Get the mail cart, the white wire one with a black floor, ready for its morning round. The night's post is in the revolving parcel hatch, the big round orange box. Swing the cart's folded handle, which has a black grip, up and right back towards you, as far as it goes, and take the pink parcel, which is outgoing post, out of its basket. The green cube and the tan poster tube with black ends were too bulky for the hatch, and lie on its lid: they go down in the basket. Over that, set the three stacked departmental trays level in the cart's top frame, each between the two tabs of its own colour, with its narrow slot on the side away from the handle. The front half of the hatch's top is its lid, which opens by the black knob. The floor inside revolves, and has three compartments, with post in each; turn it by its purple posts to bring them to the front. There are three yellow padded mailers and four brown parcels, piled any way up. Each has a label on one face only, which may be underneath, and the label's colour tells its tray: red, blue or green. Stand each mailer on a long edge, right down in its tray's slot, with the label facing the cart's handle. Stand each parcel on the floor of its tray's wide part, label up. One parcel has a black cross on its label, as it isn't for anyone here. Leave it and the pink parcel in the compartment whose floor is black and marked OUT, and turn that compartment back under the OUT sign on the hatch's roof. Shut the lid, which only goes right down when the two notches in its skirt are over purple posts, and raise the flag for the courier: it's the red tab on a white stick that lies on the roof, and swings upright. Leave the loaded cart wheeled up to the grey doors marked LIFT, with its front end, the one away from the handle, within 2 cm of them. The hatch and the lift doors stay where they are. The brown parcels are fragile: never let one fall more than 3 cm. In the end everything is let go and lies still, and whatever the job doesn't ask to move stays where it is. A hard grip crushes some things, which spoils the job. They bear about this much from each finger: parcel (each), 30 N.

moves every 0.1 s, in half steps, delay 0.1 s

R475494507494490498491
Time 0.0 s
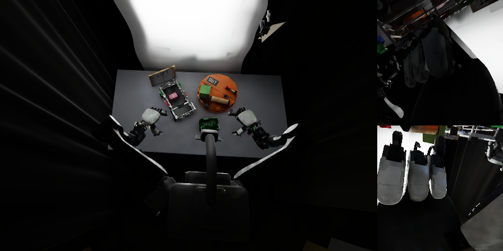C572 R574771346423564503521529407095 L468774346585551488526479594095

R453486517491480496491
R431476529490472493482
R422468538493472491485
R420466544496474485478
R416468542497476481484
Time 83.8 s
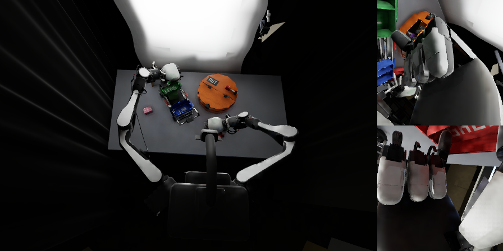C572 R549790337497595468600501495060 L480756405521591465588498548034

R500508500500500500513
R498506499500498500513
R496506498500498500513
R496506498500500500513
R498506499501500498513
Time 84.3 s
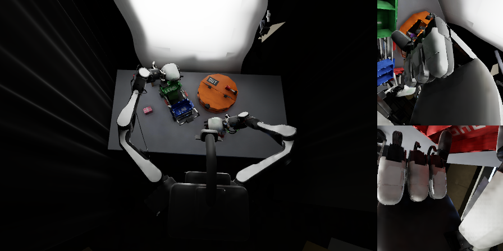C572 R549790337496594467600502495061 L480756405521591465588498548034

R498506499501500498513
R498506499501500498513
R498506499501500498467
R500506500501500498467
R500506500501500498476
R499500497500498500491
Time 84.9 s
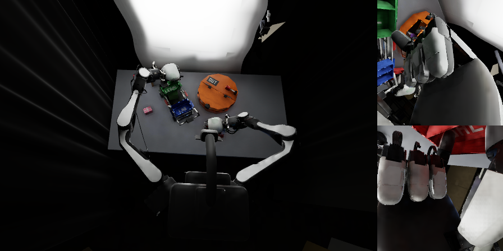C572 R549791337497594467600501494040 L480756405521591465588498548034

hold
hold
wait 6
R500486500 L516500483500504500500
R500470500 L532500466499510502500
R502452501 L560500437497518503500
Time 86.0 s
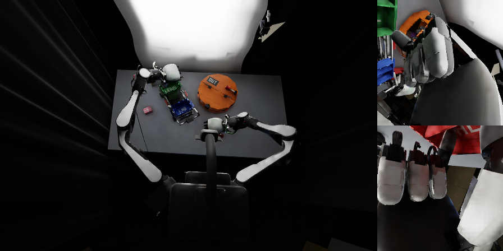C572 R549791336498594467600501496035 L482756403520591465588498547034

R505438509 L578500420496522505500
R522424490513504501500 L590498408498526506500
R536414468522504501500 L595494406498528504500
R553406442525504498500 L595494406498528504495
R562404433528504495500 L592496407498526504495
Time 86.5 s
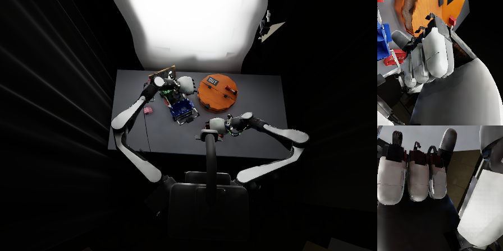C572 R551776331498597475600502498035 L502757382509590457596504528033

R562406431528506495500 L595496406498526504500
R563410434526508496500 L597496407498528504500
R558424442522508494500 L600502404498530504500
R552436451520508493500 L600510404498530504500
R534460471511508496500 L593530410498528504500
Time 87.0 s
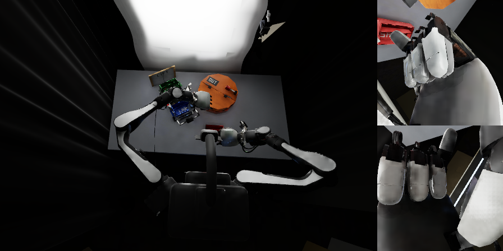C572 R561756317499600498600501498035 L523757360496588453599508507030

R521484487500506496500 L588544416498526504500
R510494502 L568560433497520503500
R506496507 L555562448497514501500
R505496504 L538556466497506501500
R505498504 L525548482
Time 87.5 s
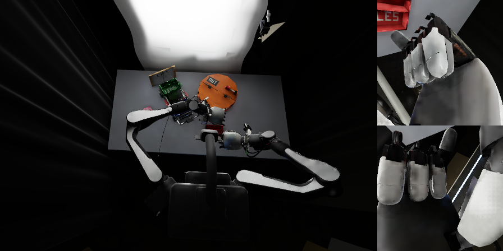C572 R564753313500600499600500497035 L540769343486587453599510489030

R503498503 L513526495
L504510500
hold
hold
hold
